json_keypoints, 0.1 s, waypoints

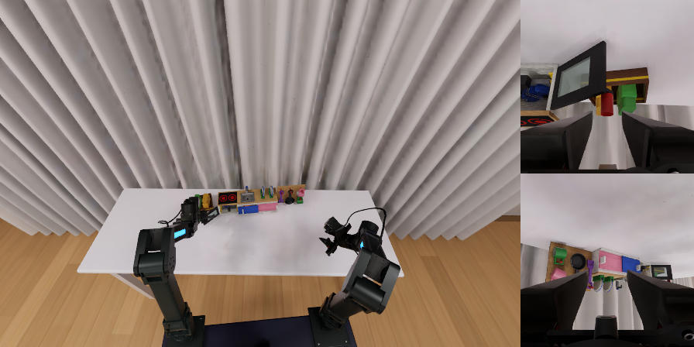R 296 -309 153, 57 49 -66, -66 76 0, 42. L 464 265 113, 70 3 -71, -4 100 0, 29. Camera -112 -5 1016, 68 -4 -73, -6 -100 0
{"right": {"points": [227.8, -368.2, 232.2, 316.1, -332.6, 152.7, 275.2, -285.4, 152.9]}, "left": {"points": [379.9, 261.4, 197.6, 463.6, 289.5, 112.7, 465.4, 240.3, 112.5]}}

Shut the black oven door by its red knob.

{"right": {"points": [227.6, -367.9, 232.2, 316.3, -332.8, 152.8, 274.9, -285.0, 152.9]}, "left": {"points": [395.7, 262.3, 184.2, 478.6, 290.5, 98.3, 480.3, 239.7, 98.3]}}
